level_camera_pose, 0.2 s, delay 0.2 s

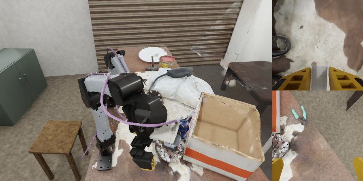R 68 467 306, 44 87 -22, -45 0 -89, 93. L 10 717 599, 10 96 -26, -94 0 -34, 20. Camera 798, 0 59 81, 100 0 0
R517617327544587478455500411093 L503679400510596474406500466020

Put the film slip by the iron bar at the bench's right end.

L508683365515590459406500465017
